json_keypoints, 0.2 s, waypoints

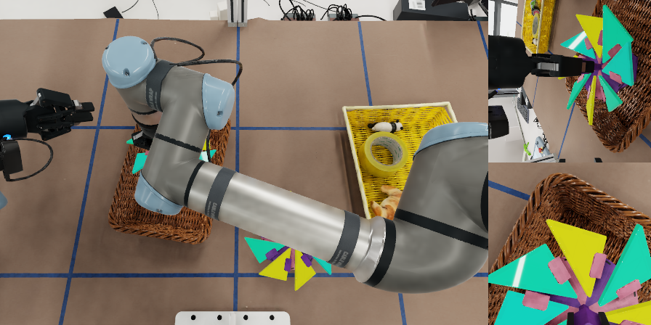R 491 146 125, -1 0 -100, 33 -94 0, 27. L 530 310 218, 40 -77 -50, -23 44 -87, 30. Camera 189 -19 812, 35 -1 -94, -1 -100 1
{"right": {"points": [491.7, 146.4, 244.7, 483.2, 168.7, 124.8, 498.6, 124.3, 124.6]}, "left": {"points": [482.3, 402.8, 277.3, 524.5, 321.1, 196.3, 535.6, 299.2, 239.3]}}

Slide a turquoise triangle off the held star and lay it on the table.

{"right": {"points": [500.4, 144.1, 264.6, 499.6, 154.3, 144.7, 499.9, 134.3, 144.6]}, "left": {"points": [482.2, 402.6, 277.2, 524.2, 321.1, 195.9, 535.5, 299.0, 239.4]}}
